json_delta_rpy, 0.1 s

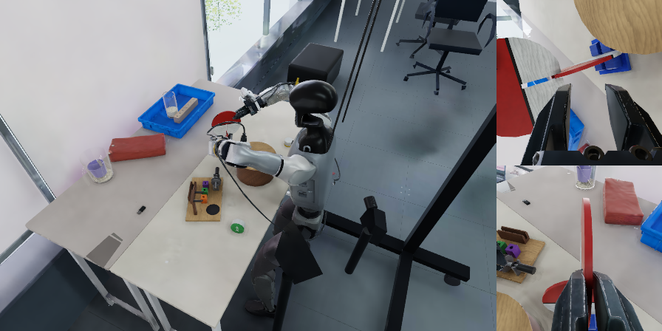R 342 -145 203, 70 58 -42, 63 -77 -1, 5. L 310 -29 151, 17 -78 -61, -14 59 -80, 25. Camera -102 813 966, 26 -66 -70, -93 -38 1

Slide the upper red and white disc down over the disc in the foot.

{"right": {"position": {"x": 0.2, "y": -0.1, "z": -2.0}, "grip": 0.00}, "left": {"grip": 0.31}}
